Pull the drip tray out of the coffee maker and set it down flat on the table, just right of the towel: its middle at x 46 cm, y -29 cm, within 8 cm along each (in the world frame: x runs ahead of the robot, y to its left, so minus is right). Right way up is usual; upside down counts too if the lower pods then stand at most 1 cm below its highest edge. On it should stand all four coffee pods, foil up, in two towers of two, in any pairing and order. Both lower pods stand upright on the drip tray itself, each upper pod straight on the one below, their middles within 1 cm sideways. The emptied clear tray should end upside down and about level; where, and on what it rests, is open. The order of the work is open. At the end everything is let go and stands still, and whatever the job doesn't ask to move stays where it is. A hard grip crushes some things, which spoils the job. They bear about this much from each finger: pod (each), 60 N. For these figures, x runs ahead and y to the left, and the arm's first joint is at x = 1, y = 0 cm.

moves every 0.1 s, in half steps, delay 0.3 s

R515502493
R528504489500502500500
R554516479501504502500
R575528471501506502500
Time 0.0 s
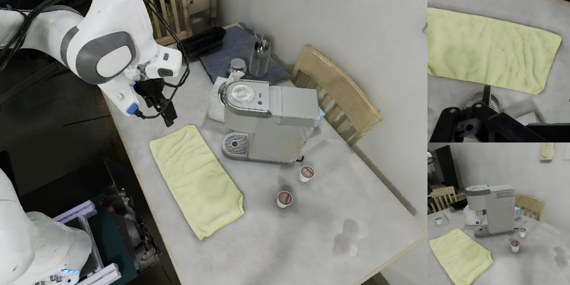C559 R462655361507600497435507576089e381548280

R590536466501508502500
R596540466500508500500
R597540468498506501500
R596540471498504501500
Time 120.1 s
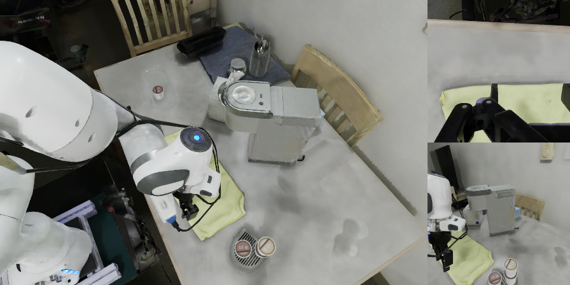C559 R471707315481598490450499586074e416551291

R550456518517498466500
R535474512511498474500
R527486506509498481500
R525492507508498485500
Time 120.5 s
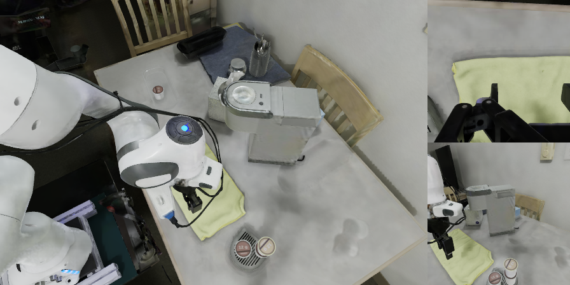C559 R478695317495600498450499586074e402548292

R525494505508498485500
R520496504505498488500
R515498502503498491500
R510498499502498493500
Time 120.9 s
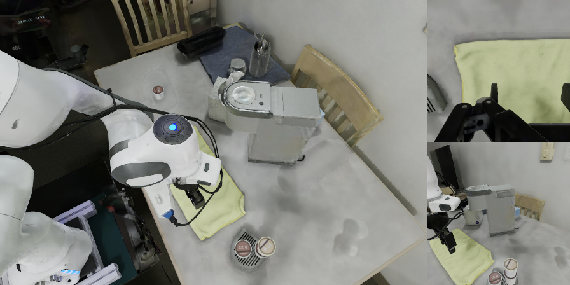C559 R481692319503600502449499586074e398548292

R510500499502498493500
R510500497503498495500
R510500497503500495500
R508500498
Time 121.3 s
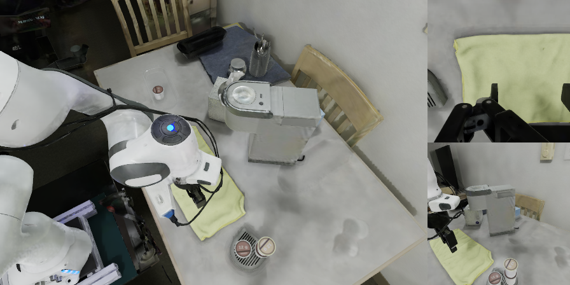C559 R482692320505600503449500586074e398548292

R504502499
hold
hold
hold
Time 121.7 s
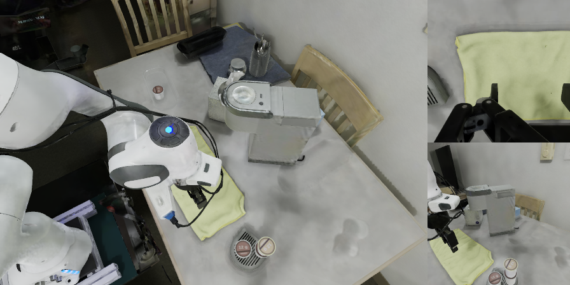C559 R483692319507600504449500586074e398548291

R501500510500496500500e504500501
R499496538501488502500e508500500
R496492576501478504500e515502502
R491486620502466506500e524502503
R480482655500456508500e535504510
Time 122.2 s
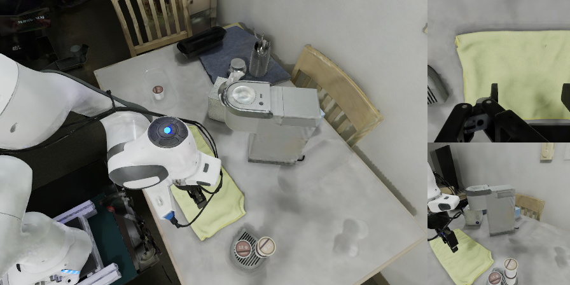C559 R483692320507600504448500586074e398548291

R468482677497446509500e545506518
R454484686493442511500e552510528
R445486684488442510500e553512538
R438490674486444509500e551514549
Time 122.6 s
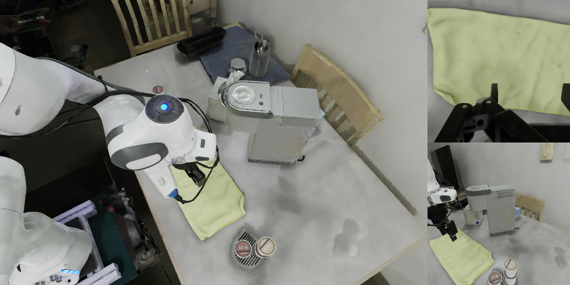C559 R480689337507599508434499575074e398548292

R437494655485450507500e546516555
R442498633485456505500e540516555
R453500604487466504500e534516550
R469504570486478502500e527514542
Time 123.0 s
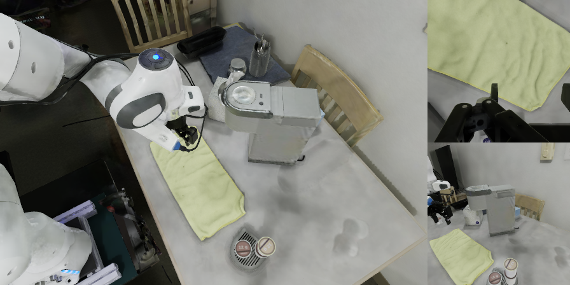C559 R469685365502600507414498551074e401549295

R489506539488490502500e522510531
R505508515490498501500
R513508502492502500500
R516508497492502500500
